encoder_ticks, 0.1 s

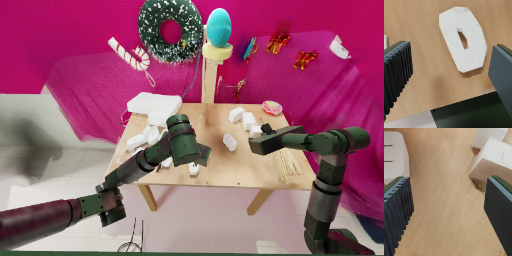R joints 123 -86 -94 -122 12 110 -11, 569 -250 115, 68 15 -72, 34 -93 13, 48. L joints -123 -108 156 -108 -11 127 -51, 489 18 82, 29 -7 -95, -38 -92 -5, 56. Torso joints 572. Base. Head 0 46. Camera 142 2 608, 70 1 -72, 1 -100 0
3452,1070,980,662,2190,3305,1926,48,650,815,3819,823,1928,3489,1464,56,572,0,0,2048,2048,2569

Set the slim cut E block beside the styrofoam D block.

3535,1016,957,774,2174,3353,1932,48,607,862,3786,800,1822,3488,1548,56,572,0,0,2048,2048,2568
